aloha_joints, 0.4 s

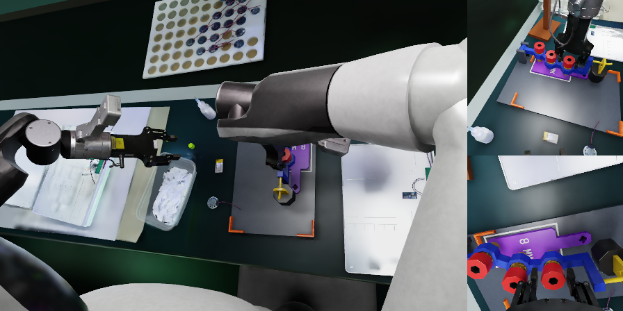R joints 103 16 -121 -93 -95 -62 -15, 375 -36 88, 1 -1 -100, -98 18 -1, 40. L joints -63 82 79 -111 -48 22 -43, 368 208 152, 23 -63 -74, -94 -33 0, 40. Camera 145 -199 773, 29 36 -89, 11 -93 -34
[-1.102, 1.437, 1.387, -1.943, -0.845, 0.388, -0.754, 0.58, 1.802, 0.280, -2.110, -1.620, -1.664, -1.075, -0.261, 0.57]

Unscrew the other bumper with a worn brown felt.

[-1.102, 1.437, 1.387, -1.943, -0.845, 0.388, -0.754, 0.58, 1.809, 0.277, -2.132, -1.599, -0.888, -1.023, 0.392, 0.58]
